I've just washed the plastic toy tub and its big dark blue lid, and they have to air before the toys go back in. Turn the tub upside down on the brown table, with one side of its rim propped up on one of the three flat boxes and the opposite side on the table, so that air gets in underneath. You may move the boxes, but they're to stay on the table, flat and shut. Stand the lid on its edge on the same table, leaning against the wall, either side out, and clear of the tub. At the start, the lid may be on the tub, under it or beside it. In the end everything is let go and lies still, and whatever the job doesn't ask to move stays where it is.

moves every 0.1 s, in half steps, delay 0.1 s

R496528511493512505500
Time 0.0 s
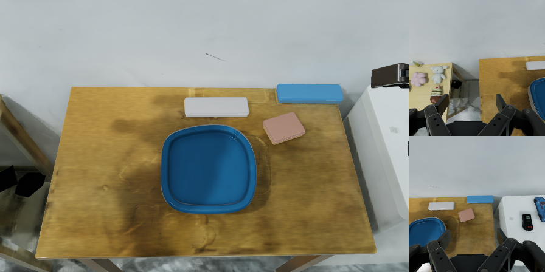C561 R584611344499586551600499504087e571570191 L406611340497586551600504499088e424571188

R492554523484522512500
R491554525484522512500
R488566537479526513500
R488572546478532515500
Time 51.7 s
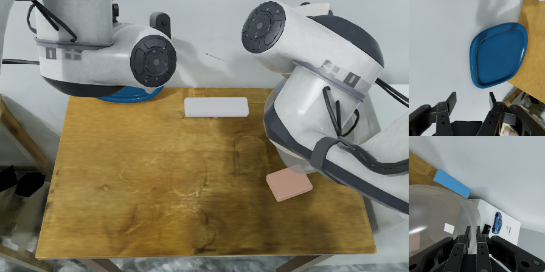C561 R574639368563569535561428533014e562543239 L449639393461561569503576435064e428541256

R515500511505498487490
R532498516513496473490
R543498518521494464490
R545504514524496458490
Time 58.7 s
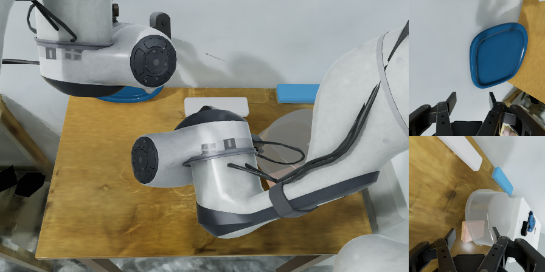C561 R532677338559572536562431537072e576546284 L449639393461561569503576435064e428541256

hold
hold
hold
hold
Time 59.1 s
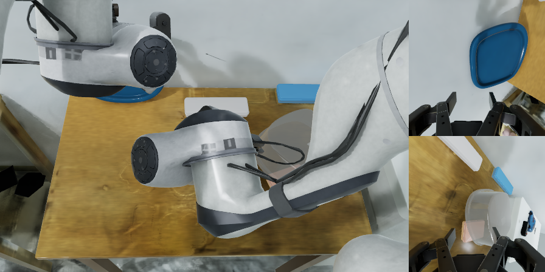C561 R532677338559572536562431537072e576546284 L449639393461561569503576435064e428541256

done
